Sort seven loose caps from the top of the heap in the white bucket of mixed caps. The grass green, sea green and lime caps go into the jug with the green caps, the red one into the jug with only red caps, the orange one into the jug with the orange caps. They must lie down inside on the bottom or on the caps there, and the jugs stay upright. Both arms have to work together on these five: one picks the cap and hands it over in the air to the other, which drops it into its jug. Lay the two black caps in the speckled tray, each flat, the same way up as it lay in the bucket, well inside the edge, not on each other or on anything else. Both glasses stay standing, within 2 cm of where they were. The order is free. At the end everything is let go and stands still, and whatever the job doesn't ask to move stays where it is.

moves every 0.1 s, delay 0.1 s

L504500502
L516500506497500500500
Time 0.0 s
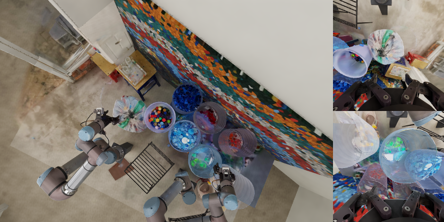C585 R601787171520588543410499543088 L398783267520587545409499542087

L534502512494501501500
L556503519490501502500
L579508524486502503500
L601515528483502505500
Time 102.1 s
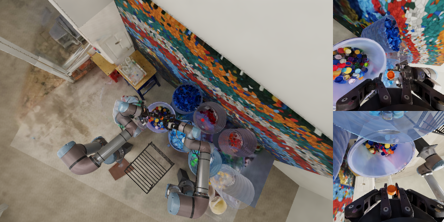C585 R486804259420548535452481414028 L484800261579557480556418487054

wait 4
R512501505500502499490
R547503515499508495490
R600505527496516490490
R663507534493526483490
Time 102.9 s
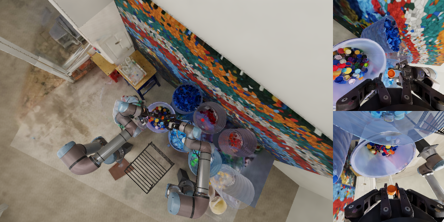C585 R488804260420549535451481415028 L484800261580557480556418486054

R645506528493523485490
R612505518495517489490
R648505508492522486490
R615503503494517490490
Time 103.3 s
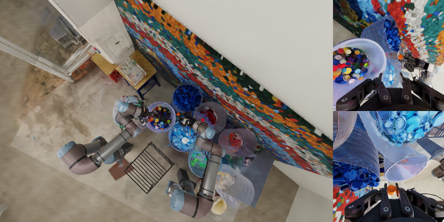C585 R520806267434559546434484426028 L484800261580557480556418486054

R678503489489527484490
R643502487491521488490
R610501487492517490490
R652500464488523488490
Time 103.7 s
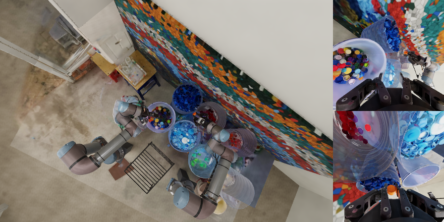C585 R557807267451569553420488441028 L484800261579557480556418486054

R620499468490518490490
R675497437485526486490
R638497445487521489490
R604497455490516492490
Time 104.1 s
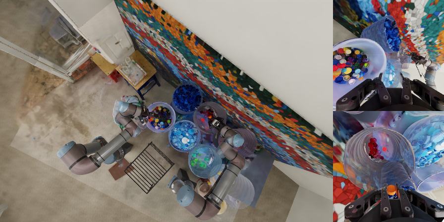C585 R590807259467578553410491457028 L484800261579557480556418487054

R630495427486521491490
R599496441489516493490
R631492407485522491490
R601493425488517493490
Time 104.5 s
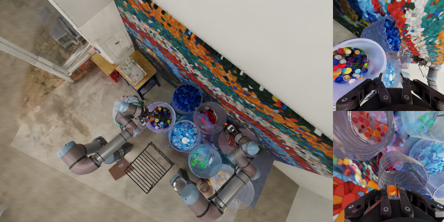C585 R616806247480584549405494471028 L484800261579557480556418487054

R612490403485520493490
R582492425489515495490
R581491417488515496490
R564492429490513497490
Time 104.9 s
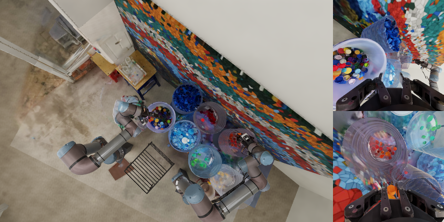C585 R645804225493591541401498488028 L484800261579557480556418487054

R546494447492509498490
R529496465495506498490
R515498481497503499490
R508499490
